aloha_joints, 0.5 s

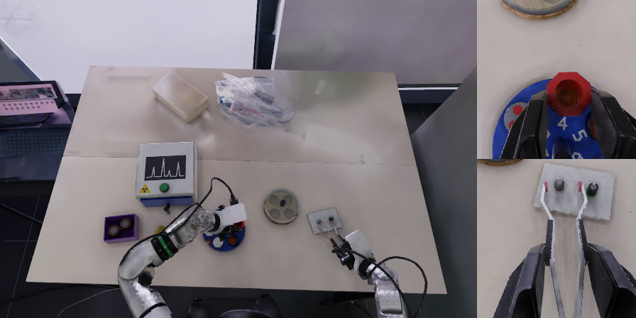R joints 14 -65 -21 -17 47 46 35, 257 -281 55, 62 33 -71, 45 -89 -1, 31. L joints -67 50 -57 -5 -50 50 -31, 313 17 50, 16 -60 -78, -96 -29 2, 30. Camera 78 15 985, 43 0 -90, 2 -100 0
[-1.173, 0.873, -0.999, -0.092, -0.879, 0.867, -0.536, 0.37, 0.251, -1.136, -0.360, -0.292, 0.821, 0.809, 0.609, 0.38]

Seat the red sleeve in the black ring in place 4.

[-1.158, 0.833, -1.021, -0.060, -0.861, 0.853, -0.506, 0.00, 0.251, -1.136, -0.360, -0.292, 0.821, 0.809, 0.609, 0.34]
